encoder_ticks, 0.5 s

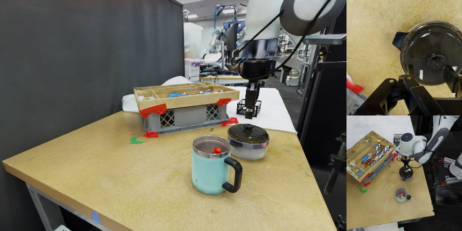R joints -17 10 19 -146 -8 155 -2, 460 30 128, 1 0 -100, -17 99 0, 47. Camera 326 580 313, 60 -72 -34, -78 -63 -4
1857,2165,2269,391,1962,3815,2028,47

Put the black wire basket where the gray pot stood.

1733,2233,2206,516,1970,3751,1852,47
